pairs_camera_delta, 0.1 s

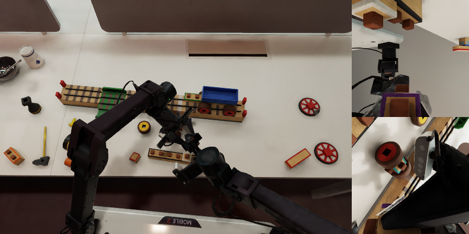R 56 88 773, -35 -39 85, -52 -67 -53, 72. L 52 85 781, 70 69 19, 62 -72 31, 31. Camera 878, 0 -44 -90

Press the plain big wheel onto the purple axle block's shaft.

R: position x=+12 y=+12 z=-25 rotation rx=-0.3 ry=+0.2 rz=+0.8 grip=+1 | L: position x=+0 y=-6 z=-3 rotation rx=+6.1 ry=+4.7 rz=-0.6 grip=-31
